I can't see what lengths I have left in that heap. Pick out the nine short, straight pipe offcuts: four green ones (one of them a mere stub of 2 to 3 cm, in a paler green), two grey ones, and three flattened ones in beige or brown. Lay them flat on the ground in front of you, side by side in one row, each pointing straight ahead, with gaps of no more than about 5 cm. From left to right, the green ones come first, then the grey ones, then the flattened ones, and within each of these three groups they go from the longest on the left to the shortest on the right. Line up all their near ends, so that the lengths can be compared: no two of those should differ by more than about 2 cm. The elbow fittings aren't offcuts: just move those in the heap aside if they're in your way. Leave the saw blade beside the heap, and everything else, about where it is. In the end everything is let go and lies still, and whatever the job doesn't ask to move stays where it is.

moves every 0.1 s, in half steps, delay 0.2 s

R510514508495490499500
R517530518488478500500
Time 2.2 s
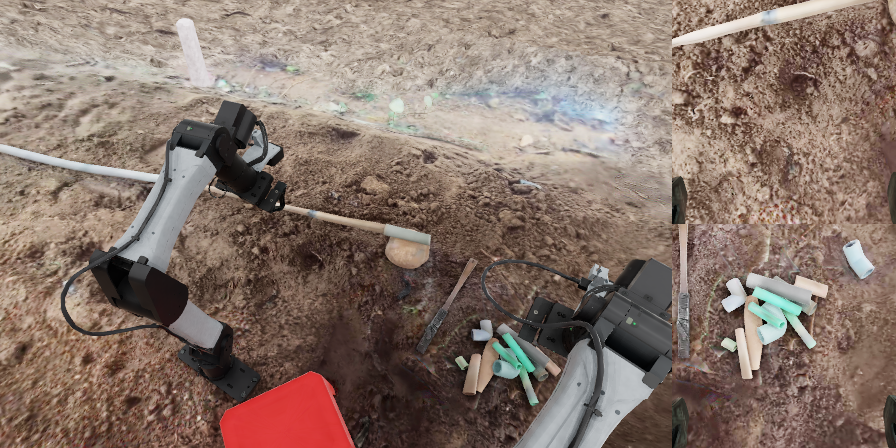C548 R591645317527588539583499444098 L460647402523589539585500448098

R526544524481466500500
R532550530478460499500
R532546530480456498500
R531542528482452497500
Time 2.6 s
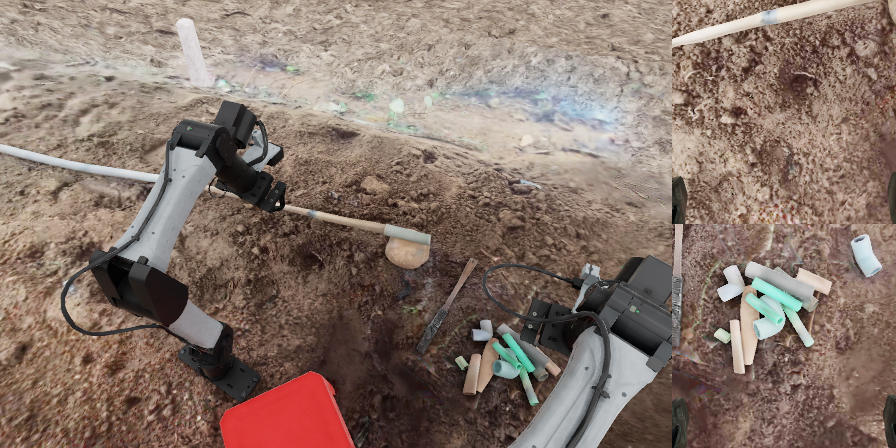C548 R594651319520592533590496456098 L460647402523589539585500448098

R533534527484452496500
R534528529485450495500
R535522531485450495489
R534522529484452493489
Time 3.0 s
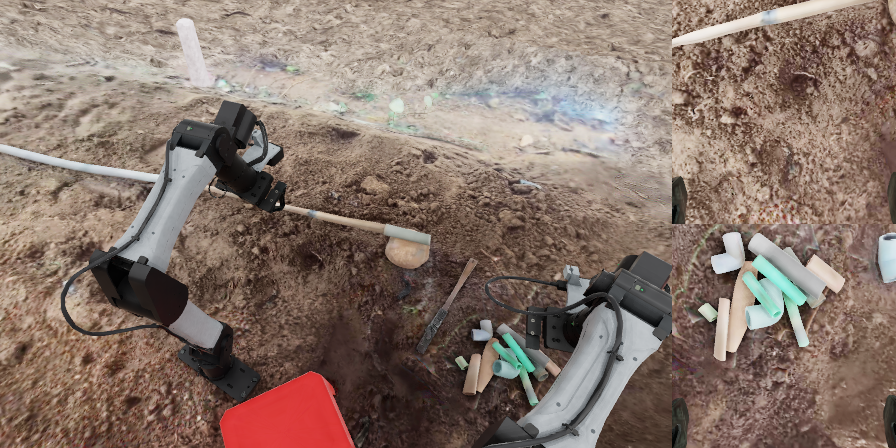C548 R599661323511596524597494478098 L460647402523589539585500448098

R533524527484452493488
R532524525481452492492
R533524524481450492488
R534526529481450492491
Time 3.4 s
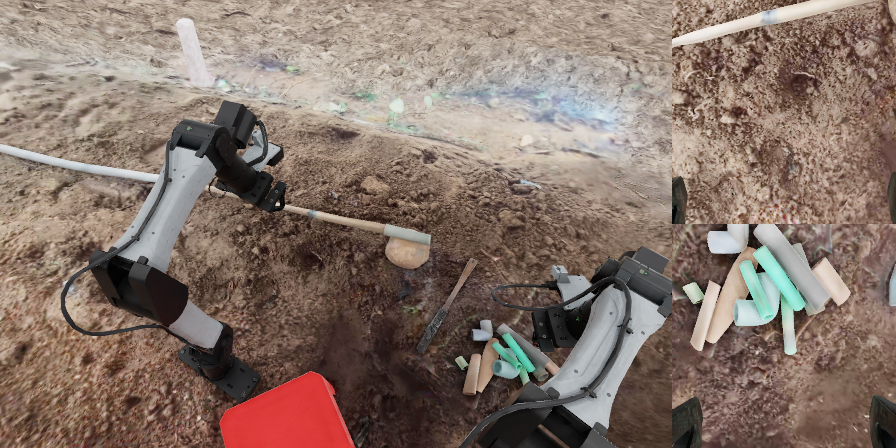C548 R603667326506598516600494499083 L460647402523589539585500448098

R530528531480448493487
R530530531481448495491
R532534530481448495487
R532536530480448493491
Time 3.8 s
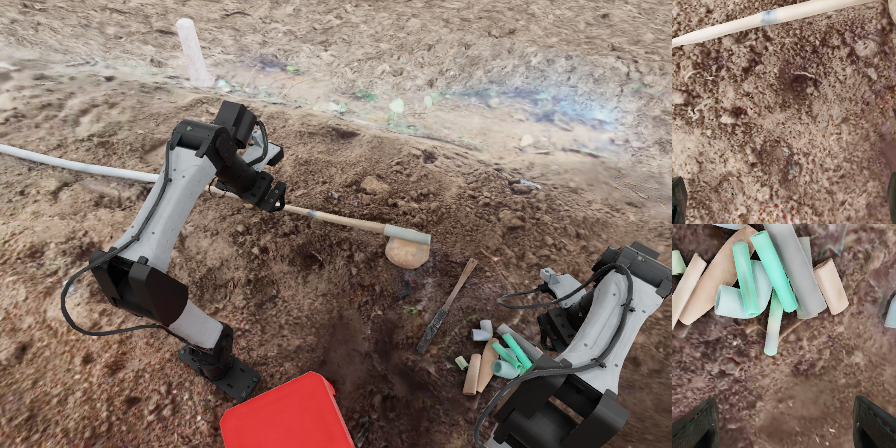C548 R608674329503600506597495523066 L460647402523589539585500448098

R532540530480448493487
R532542530481450495491
R524526521485464495500
R520524518492474495500
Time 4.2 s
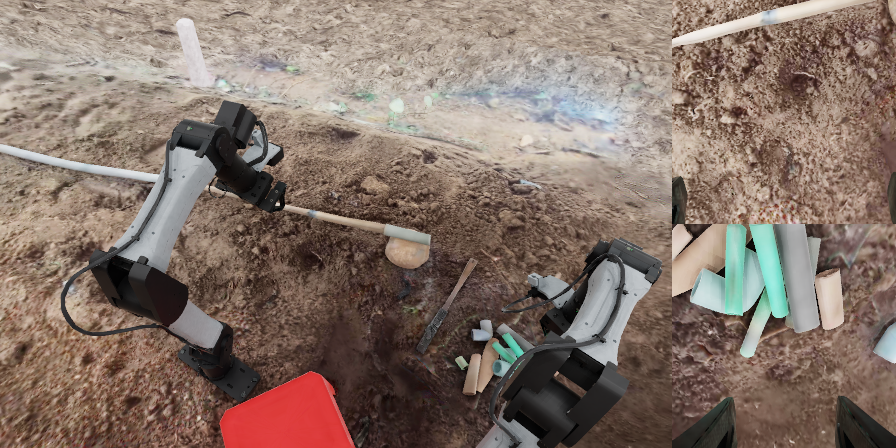C548 R613683334503600494587501548047 L460647402523589539585500448098

R518520519497482495500
R518522519500488496500
R514520520498490497500
R509520515499494498500
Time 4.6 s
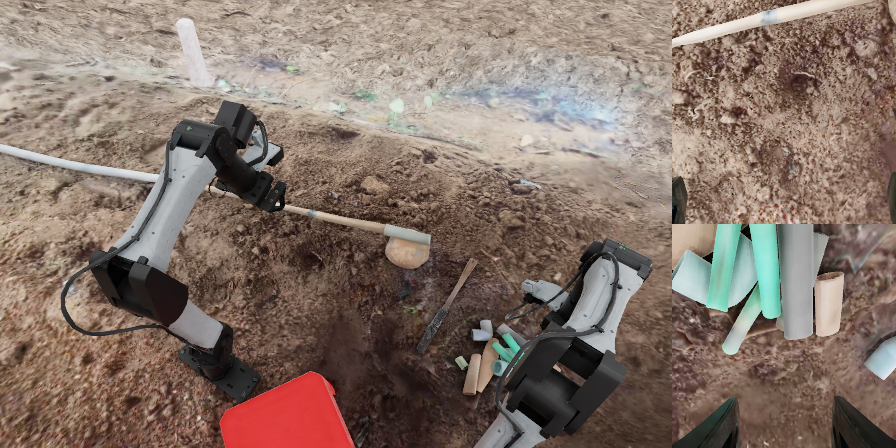C548 R615688335504599490582503557047 L460647402523589539585500448098

R508518514
R507518512
R503524510
R500524504
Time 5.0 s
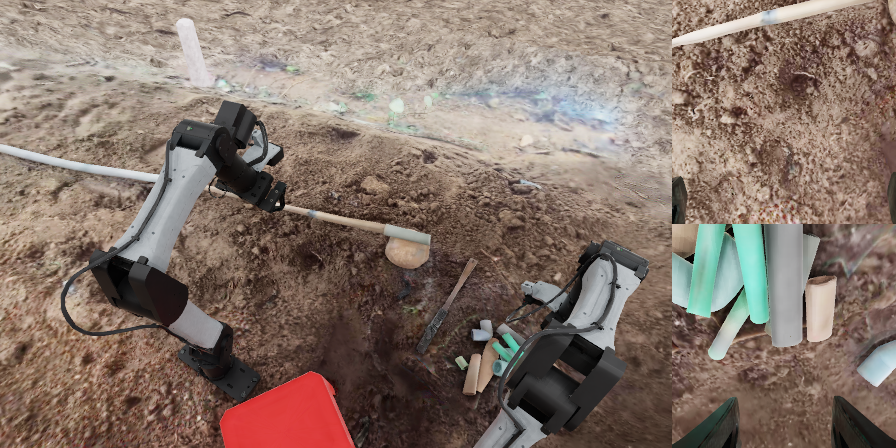C548 R617690336505599491582501558047 L460647402523589539585500448098

R500524504
R500524504
R500520504
R499514503
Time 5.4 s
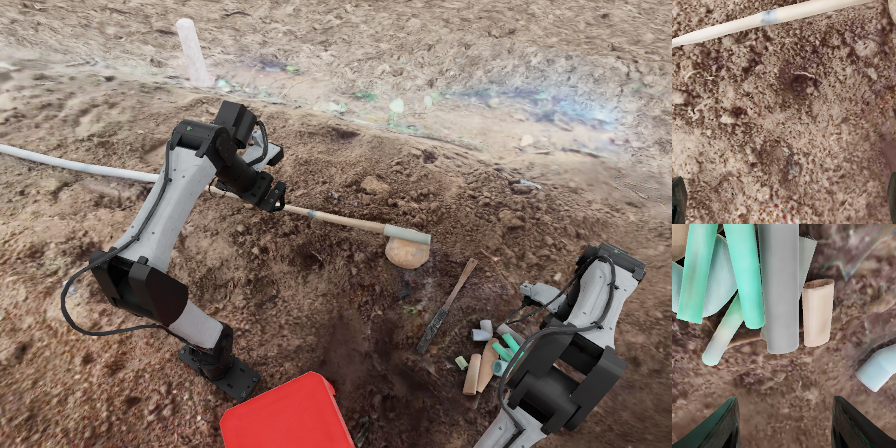C548 R617692336505599491582501558047 L460647402523589539585500448098

R500510504
R500510504
R500510504
R500510504
R500510504
R500510504
R499510503
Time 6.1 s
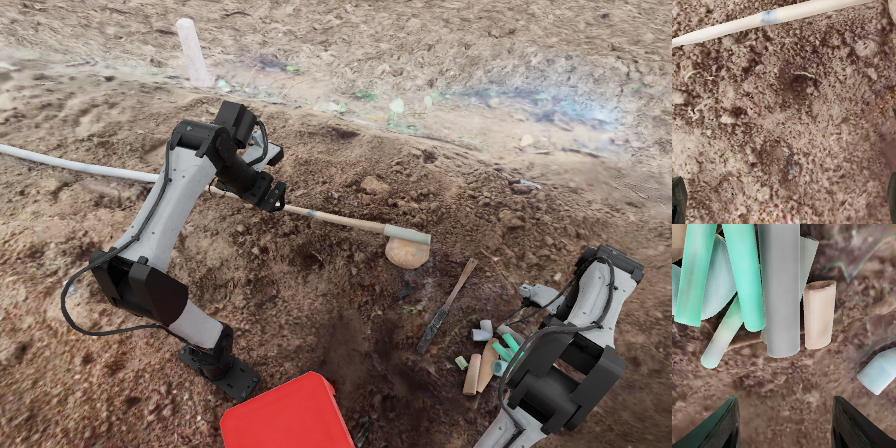C548 R617693336505599490581502558047 L460647402523589539585500448098

R499508503
R497504502
R498500504
hold
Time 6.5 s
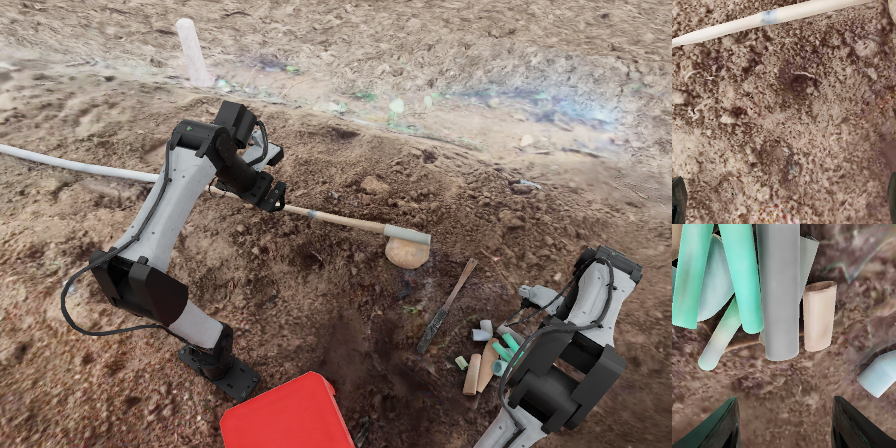C548 R617694336505599490581502558047 L460647402523589539585500448098

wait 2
R498516501
R497532499499498498500
R496552493
R495554491496500498500
R496536493
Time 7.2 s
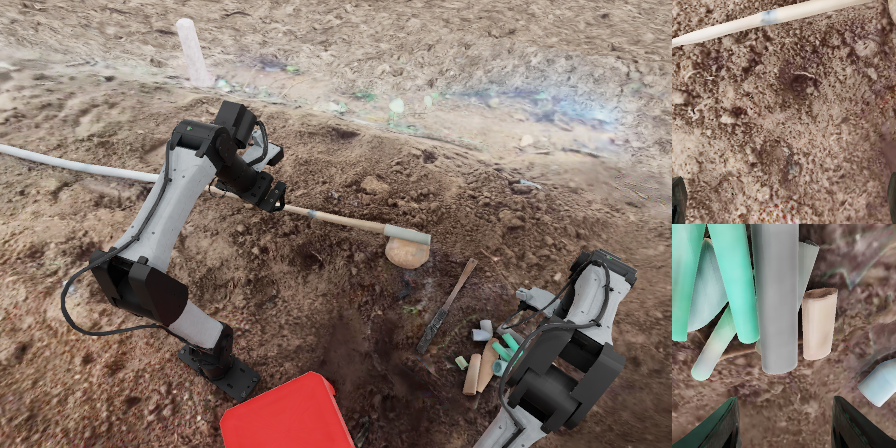C548 R617700337505599490581502559047 L460647402523589539585500448098

R499528494
R501526497
R499528494
R499520494
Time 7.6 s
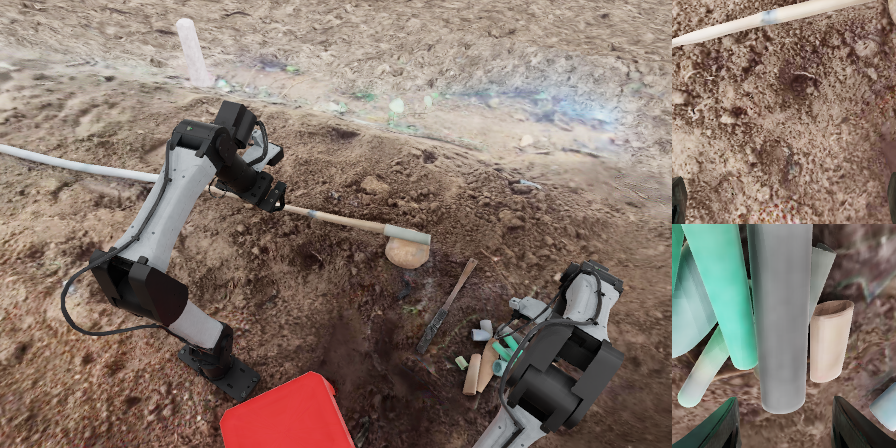C548 R617706336506599489580502559047 L460647402523589539585500448098

R500516493
R502516496
R501518495
R503518493
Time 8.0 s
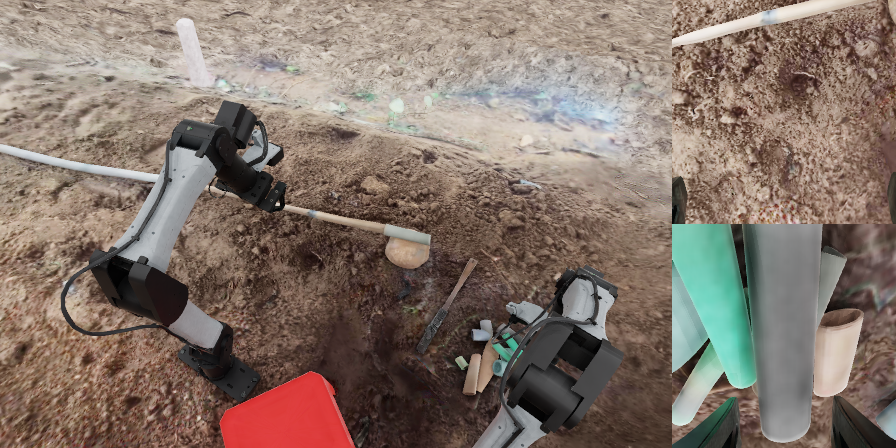C548 R616710336506599489580502559047 L460647402523589539585500448098

R502518492
R503518493
R503512493
R503508493
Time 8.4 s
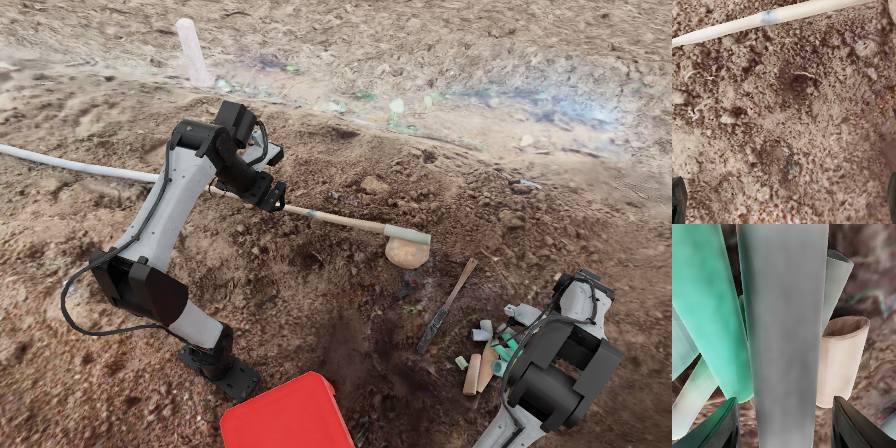C548 R616712336507599489580501559047 L460647402523589539585500448098

R502506492
R503506493
R503506493
R500506493
R500506493
R502506492
R500506493
R501506495
R501506495
R500506493
R501506495
R501506495
R501506495
R501506495
R501506495
R501506495
R500504496
R498504497
R498504497
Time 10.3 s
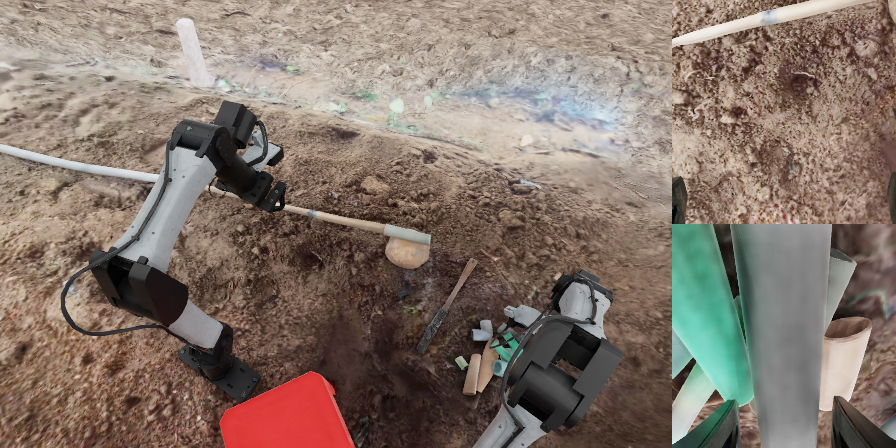C548 R617713336507599489580501560047 L460647402523589539585500448098

R498504497
R498504497
hold
hold
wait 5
